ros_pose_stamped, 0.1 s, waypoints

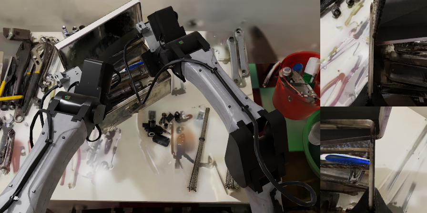R 505 47 154, 49 33 -81, 56 -83 0, 2. L 358 222 167, 49 34 -80, 57 -82 0, 2. Camera -6 11 855, 46 2 -89, 0 -100 -3
right_pose: {position: {x: 0.5048, y: 0.0472, z: 0.1545}, orientation: {x: -0.909, y: -0.278, z: -0.296, w: 0.091}}
right_gripper: {position: 0.0023}
left_pose: {position: {x: 0.3576, y: 0.2223, z: 0.1665}, orientation: {x: -0.907, y: -0.281, z: -0.299, w: 0.093}}
left_gripper: {position: 0.0023}

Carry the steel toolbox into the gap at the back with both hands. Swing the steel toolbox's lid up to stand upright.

right_pose: {position: {x: 0.5157, y: 0.0151, z: 0.1595}, orientation: {x: -0.927, y: -0.214, z: -0.298, w: 0.076}}
right_gripper: {position: 0.0000}
left_pose: {position: {x: 0.3954, y: 0.2042, z: 0.1711}, orientation: {x: -0.927, y: -0.209, z: -0.303, w: 0.074}}
left_gripper: {position: 0.0000}
